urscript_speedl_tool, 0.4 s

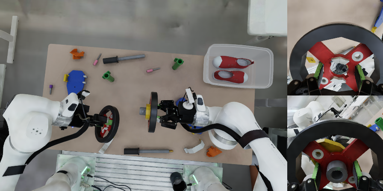R 36 609 -39, -100 0 8, 6 70 71, 58. L -170 669 -97, 70 66 -27, 71 -66 24, 58. Camera 819, 0 100 5, 100 0 0

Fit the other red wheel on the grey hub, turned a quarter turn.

speedl(in_tool([0.000, 0.000, 0.000, 0.00, 0.00, 0.00]), a=5) # right
rq_move(199) # right
speedl(in_tool([0.033, 0.118, 0.026, -0.60, -0.17, -0.31]), a=5) # left
rq_move(200) # left
